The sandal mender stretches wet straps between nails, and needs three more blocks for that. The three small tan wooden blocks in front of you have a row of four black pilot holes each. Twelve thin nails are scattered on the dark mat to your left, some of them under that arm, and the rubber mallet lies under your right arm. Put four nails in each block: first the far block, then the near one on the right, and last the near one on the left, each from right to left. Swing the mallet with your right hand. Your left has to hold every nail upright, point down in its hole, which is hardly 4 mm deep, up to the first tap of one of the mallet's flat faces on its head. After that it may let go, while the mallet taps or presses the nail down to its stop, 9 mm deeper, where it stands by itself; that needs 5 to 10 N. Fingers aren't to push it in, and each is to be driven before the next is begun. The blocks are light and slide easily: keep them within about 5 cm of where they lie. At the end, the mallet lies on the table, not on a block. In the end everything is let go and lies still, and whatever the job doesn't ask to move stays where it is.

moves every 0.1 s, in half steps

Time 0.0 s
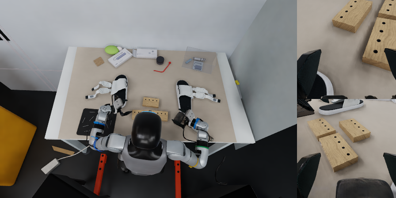C561 R545735356421526556558498582082e569724284 L471743374583539540541507409082e430725310

R502494500495500488471 L498498498507508509460
R504490500490502477471 L494496497512518519460
R522492496479502456483 L472492487524534538460
R539496492470504443500 L454488479533544551467
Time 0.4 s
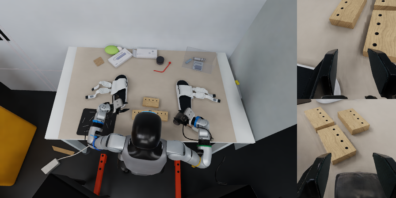C561 R547734356428544553557494582054e573718285 L468742373582547533526520406032e428722311

R568510479461504436500 L427488471536548561479
R585520467457504436500 L410486469539548562491
R583524463460500446500 L396490470535546567500
R573524466461500456500 L391490473535546569500
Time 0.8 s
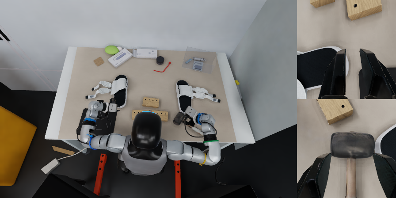C561 R558737351448576540555493583054e578704286 L456740367570568523491540409017e423714310

R548522477471500469500 L389494481531546571500e476430496
R529516489478500478500 L388498485529544571500e480430498
R514510497489500489500 L398506490526544572500
R510506497493502495500 L409516493521544570500
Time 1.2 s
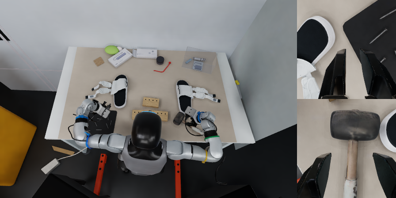C561 R563741347459587527552498585054e579698290 L436740364538590522444540427017e419703310

R508502499 L420518500520544574500
R508498501e500486500 L428518505520542576500e498488498
R508498503e500484500 L448520505515538569500e500498496
R504496504 L460518506513534563500
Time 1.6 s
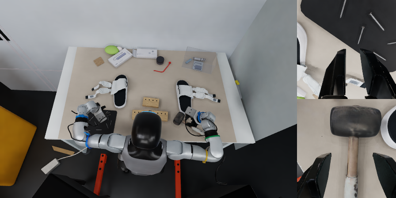C561 R564741347461588526553499585054e579697290 L427745363504597525416517449017e419702310

R502498504 L479514508509526545500
R502496502 L484510506507518533500
R502496502 L490506503504510520500
L494502501503504510500
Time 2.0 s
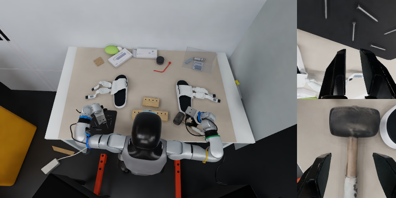C561 R564741347460588526553499585054e579697290 L425747364490595529409502460017e419704309

L494498503
L496498502
L496498502
L496496502
L496496502
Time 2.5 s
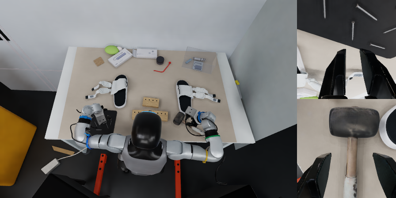C561 R564741347461588526553498585054e579697290 L425747364489595529408502460017e419704309

hold
hold
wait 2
R500518504 L498510498
R499536506500502500500 L498518498500498500500
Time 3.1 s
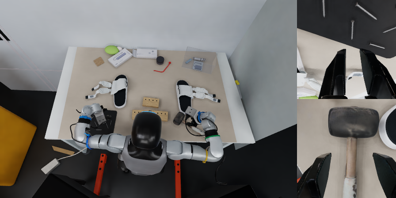C561 R564742348460588527553498585054e579697290 L425747364489595530409502459017e419705309

R497554506500504500500 L498526498
R496564502 L498530498
R498556502 L500536498498498500500
R500548500 L500536498
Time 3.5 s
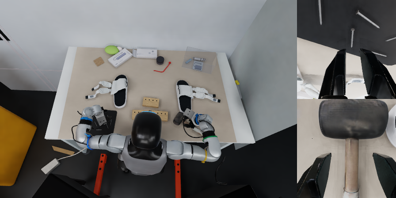C561 R564751349460587528555498583054e579703291 L425752364489595530409502458017e420708309

R500536500 L500530498
R498528500 L500524498
R498516500 L502518500
R498508498 L502516500
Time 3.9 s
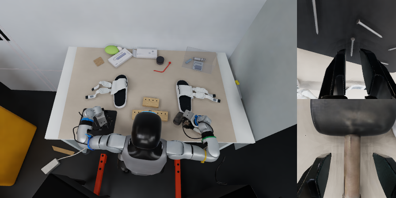C561 R564755349461588528556498583054e579705291 L424756364488595529409502458017e420710309

L502510500
L502506500
L504504500
L504504500
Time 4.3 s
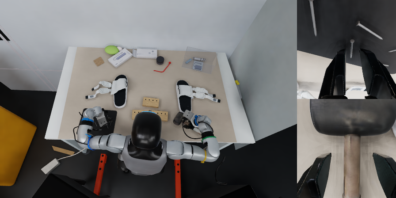C561 R564755349461588528555498583054e579705291 L424756364488595530409502458017e421710309

L504504500
L504504500
L504504498
L504502498
L504502498
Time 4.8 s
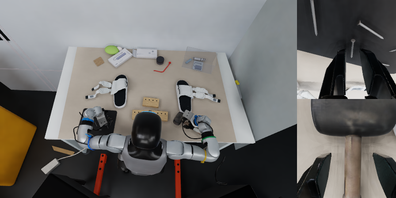C561 R564755349461588528555498584054e579705291 L424756364488595530409502458017e421710309

L502502498
hold
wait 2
R500500502500500500460 L502502498500500500483
R500500502500500500460 L502502498500500500483
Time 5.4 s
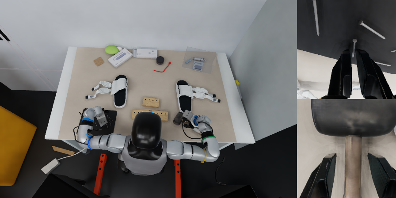C561 R564755349461588528555498584031e579705291 L425756364488595530409502458004e421710309

R502500500500502500460 L500502498498500500494
R502500500500502500479
R502500500498502500481
R502500500498502500481
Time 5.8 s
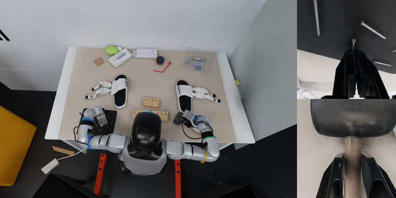C561 R564755349461588528555498584020e579705291 L425756364488595530409502458001e421711309

R502500500498500500481
hold
hold
L500492498499494494500
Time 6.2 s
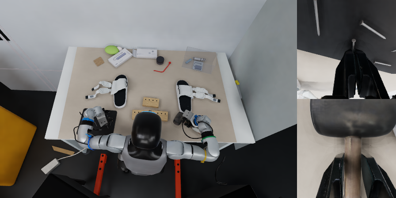C561 R564755349461588527555499583020e579705291 L425756364489595530409502458001e421710309

L502482498499488488500
L512464501497480474500
L521446508498472464500
R500492500508498497490 L550430519497460450500
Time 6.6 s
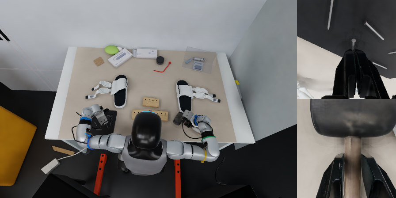C561 R564755349461588527555498584020e579705290 L427752363499597525416513447001e420708310

R500484502514496497490 L577424524496454440500
R497466506528492495490 L612430529493452432500
R491448513540486494490 L630440529489452431500e505488526
R485428528555480492490 L646452533485454433500e510496535
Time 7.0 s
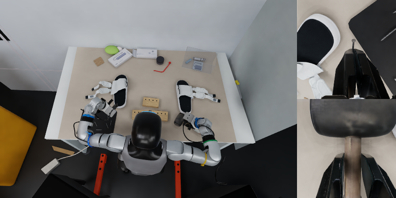C561 R565754347463587534553490584020e578703286 L442742368526593525440536429001e421707313

R480416540567478491490 L648464531481456436500
R475414551573478488490 L654480532481458438500
R473418551573478486490 L648488531480460442500
R466426556571478487490 L644492533480460446500e552542555
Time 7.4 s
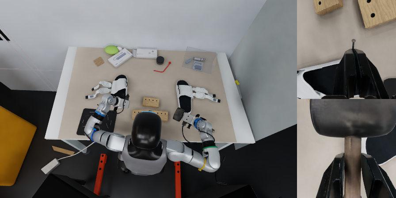C561 R561740354462569562541453578020e577706279 L472737375556579525479543412001e428714322

R462434556569480487490 L640498536478460446500e562544552
R454442561569482489490 L639506538476458446500
R446448564569482489490 L641510540474458444500
R439454571567484489490 L629514543472456445500
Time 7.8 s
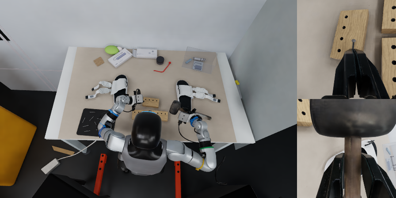C561 R554730365460543581530422556020e575713281 L498739381575559530515530406001e442724329

R435460575565486487490 L619516546472454445500
R434468579563488487490 L593516541473458451500
R430472578561490488490 L568512537478462458500
R428478578559492486490 L539504530485472469500
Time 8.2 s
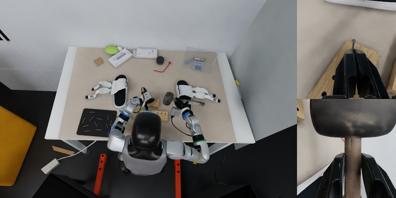C561 R543723379457514589521405524020e571722293 L513745386580543541543505410001e457731329

R426482578559494484490 L526500521490480477500
R435490567554496482490 L511500513497490488500
R443496554548498481490 L509504507501496494500
R463500530537500484490 L506498503
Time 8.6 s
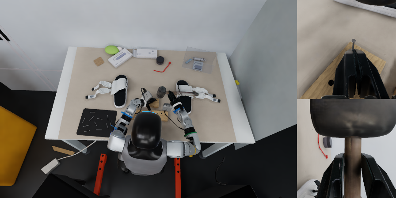C561 R534723391457493590510401497020e565728304 L515748388580540545550498413001e460733328

R474498517529500487490 L508490501
R484490504519500494490 L508488501
R486482501514498501490 L508488501
R488476499510496503490 L508488501
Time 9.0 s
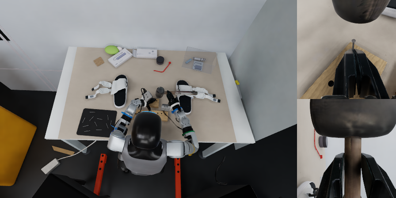C561 R533725392457489590504401490020e563729306 L515748388580539546550498414001e461733327

R488476499509496505490 L506488499
R486476499508496503490 L506488499
R486474499509496505490 L506488499
R488478499508496503490 L504494502
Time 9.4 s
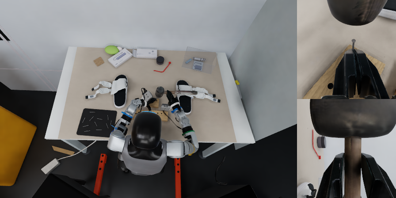C561 R532724392457487589504401488020e563729306 L515747388580538545550499413001e461733328

R492484499506498503490 L502496502
R496492500
R498496500
hold
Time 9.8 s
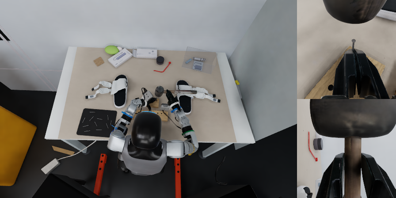C561 R531722392456485589506401486020e563729306 L516746388580538545549499413001e461733328

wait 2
R498502500498500498490 L502502500
R498504502496500498490 L504506500
R496506502494500497490 L504508500
R498508502494500497490 L502508500
R498508502494500497490 L500508500
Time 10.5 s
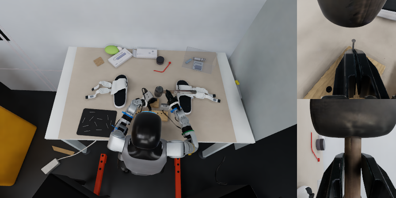C561 R530723392456488589504401489020e563729307 L516747388581538545549499413001e461733328

R500508502494500499490 L498510500
R500504502 L498512500
L498510498
L498508498
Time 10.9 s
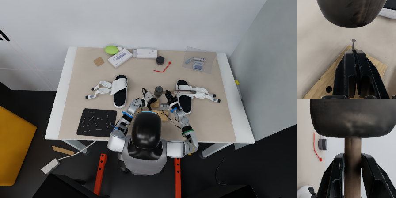C561 R530724392456490589504401491020e563729307 L516748389581538545549499413001e461733328

L498506498
L498506498
L498506498
L500504500
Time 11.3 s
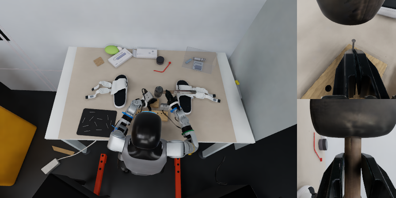C561 R530724392456490589504400491020e563729307 L516749388581538545549499413001e461733327

hold
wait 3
R502502500
R502504500498500498490
R500512500494500497490
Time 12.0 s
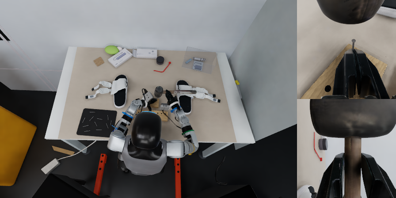C561 R530724392456491589503400492020e563728307 L516749388581538545549499413001e461733327

R500520502489500495490
R498530500483500492490
R500536500479500490490
R502544500475500489490
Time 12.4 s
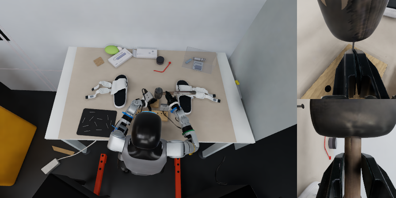C561 R530730393456502590498400502020e564728307 L516749388581538545549499413001e461733327

R500544498475500489490
R500530498483500494490
R502518498491500495490
R502518498494500497490
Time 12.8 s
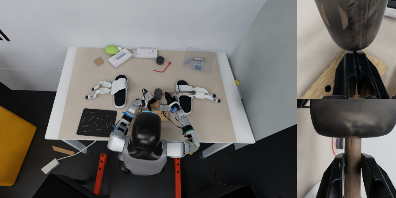C561 R530732393455509589496400508020e564727307 L516749388581538545549499413001e461733327

R502518498494500497490
R504518498494502497490
R504518498494502497490
R504516498494502499490
R502516498
R502514498
R502512498
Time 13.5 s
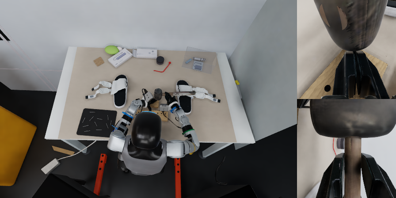C561 R530732393456510589496400509020e564727307 L516749388580539545549498413001e461733327

R502510498
R502508498
R502508498
R502508498
R502506498
R502506498
R502504498
R502504500
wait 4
L500498500502500500516
L500498500500500500516
L500500500500500500512
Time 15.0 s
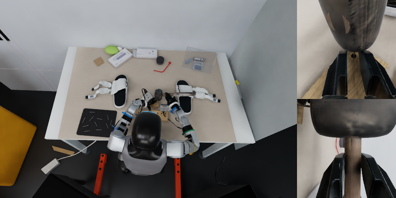C561 R531734393457512589495401511020e564728307 L516749389580538546550499413015e461733327

R496494500 L502502498
R498494500 L504502498
R498494500 L504504498
R498494500 L502502498
R498498500502498500490 L485500488505510508500
R498502498500498498490 L470496479512518515500
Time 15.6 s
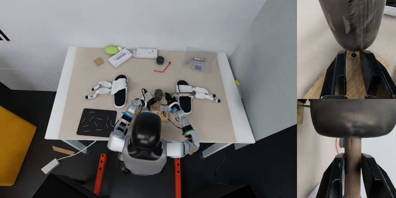C561 R531734393456512589495401511020e564728307 L515749388581538545549500413016e461733327

R498512498493498495490 L435488452525536530500
R500522496487500493490 L411486433532548541500
R501530494481500492490 L393482419539554548500
R503538492479500490490 L396478412539558548500
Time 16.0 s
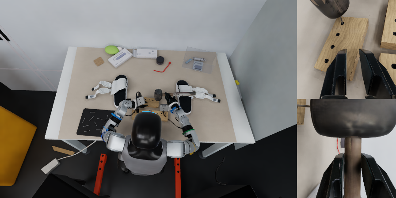C561 R530734393456514589494401513020e564727307 L498746377579553530518527405016e442728323

R503536492481500492490 L391480415537556548500
R503534494485500493490 L385478421539556548500
R505532493487500493490 L382482430539554550500
R503532492487500493490 L383484436539554550500
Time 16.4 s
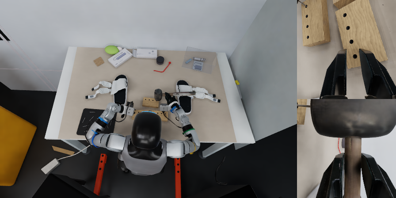C561 R530734393456516588493401514020e564727308 L479744363568571517474545414016e426718314

R502516496496500498490 L386488447540554552500
R500498498506500503490 L387490455540554552500
R500480500517500508490 L392492465540554552500
R498466502523500512490 L392496471538552554500
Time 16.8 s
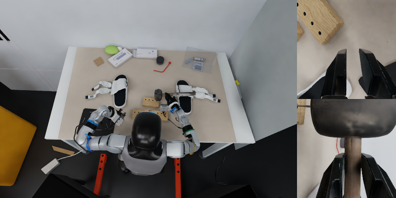C561 R530734393456512589494401511020e564727307 L461743353549586514435546440016e419708306

R498460502523500512490 L403502480538552556500
R498454504523500512490 L408506485536552559500
R496456502521500510490 L421510490536552559500
R494456503517500508490 L429514493534552559500
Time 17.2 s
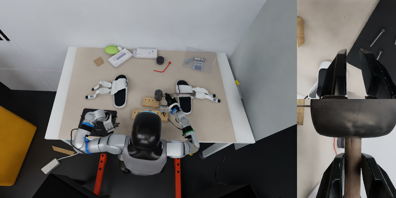C561 R531734392456508589496400507020e564728306 L449745349525595521408530476016e419706301

R492460499513500507490 L447516495530548553500
R485462495511498505490 L457518496523542550500
R485464491508500503490 L472514497516530539500
R485466490508500503490 L480510498511520529500
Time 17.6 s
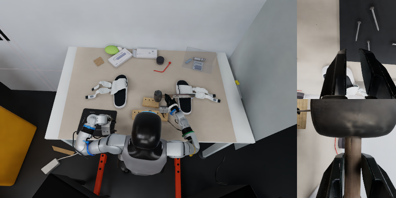C561 R529734390457509590496400508020e564729305 L444748348507595531400507503016e420710300

R487466495510498503490 L486506499506508516500
R490466501510498503490 L488504497501500508500
R492466505511498505490 L487504495
R492466505511498505490 L489504495
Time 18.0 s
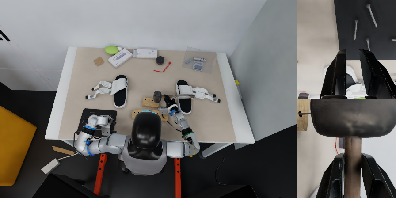C561 R529734389457510590496401509020e564729304 L444748348505594534400503507016e420711299

R494466505513498505490 L487504495
R494466505513498505490 L489504495
R494468505513498505490 L490502497
R496474504508500503490 L494500501
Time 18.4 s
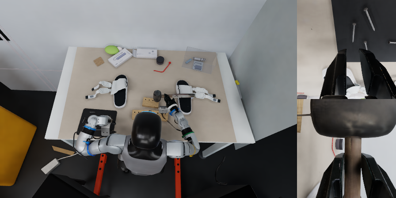C561 R528731389456507589497400506020e564729304 L443749348504594533400502506016e420711299

R498486502 L496500500
R498494502
hold
hold
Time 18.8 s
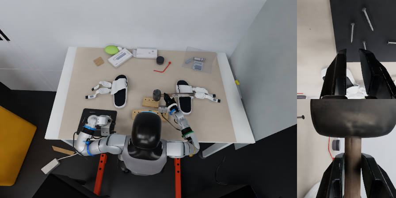C561 R528729389455505589497400504020e564729304 L443749348503595532400502505016e420711299

hold
hold
L500508498
L498518496
L498530496
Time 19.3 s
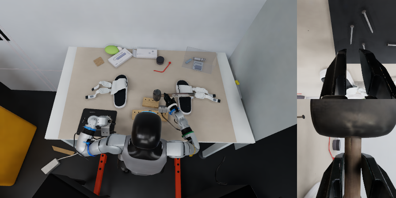C561 R528730389455505589497400504020e564729304 L443750348503594533400502504016e421713298

L500534496
L500530498
L500526498e504506498
L502520500e498496498
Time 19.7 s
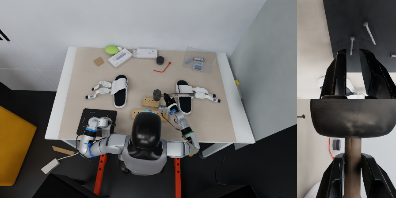C561 R528730389456505589497400504020e564729304 L442755347503595532400502504016e422717297

L502516500
L506508499
L504504498
L504504498
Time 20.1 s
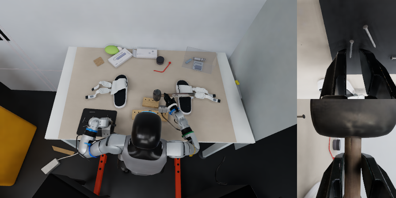C561 R528730390456505589497400504020e564729304 L442756348503594533400501505016e422716297

L504504498
L504504496
L504504496
L504504496
L502504496
L502504496
L502504496
L502504496
L502504496
L502504496
